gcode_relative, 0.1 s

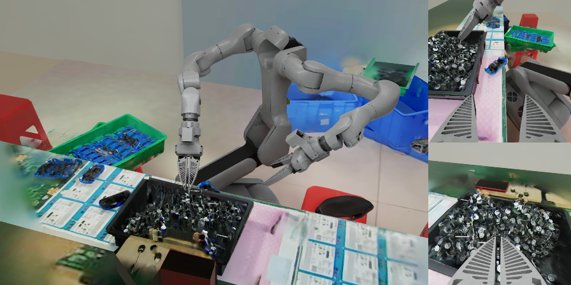R 519 378 158, 28 67 -69, 92 -38 0, 6. L 205 421 163, 56 -43 -71, -61 -79 -1, 100. Camera 837 1549 1178, -28 -78 -56, -94 34 0

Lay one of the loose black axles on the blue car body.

T1 G91 G1 X-14.5 Y-19.2 Z2.2 A-1.2 B0.8 C4.2 S0.0
T2 G91 G1 X0.0 Y0.0 Z0.0 A0.0 B0.0 C0.0 S101.4
